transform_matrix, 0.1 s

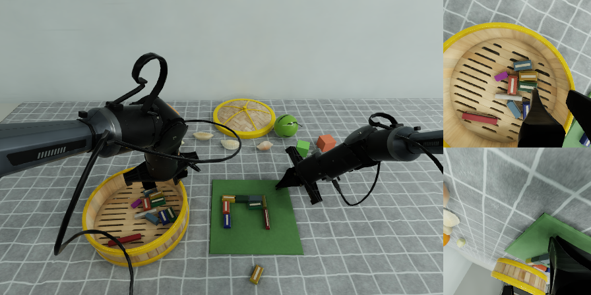R 382 -130 19, 10 60 -79, -89 -30 -34, 0. L 343 149 89, 25 14 -96, 43 -90 -2, 39. Camera 4 27 507, 73 -1 -68, -1 -100 0
right matrix: 0.443 -0.891 0.098 0.382 -0.740 -0.302 0.602 -0.130 -0.506 -0.339 -0.793 0.019; gripper: 0.000
left matrix: 0.868 0.428 0.253 0.343 0.405 -0.904 0.140 0.149 0.288 -0.019 -0.957 0.089; gripper: 0.039

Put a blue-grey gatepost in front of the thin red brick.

right matrix: 0.444 -0.891 0.094 0.381 -0.742 -0.307 0.597 -0.131 -0.503 -0.334 -0.797 0.017
left matrix: 0.823 0.499 0.272 0.351 0.471 -0.867 0.163 0.173 0.317 -0.005 -0.948 0.087; gripper: 0.040
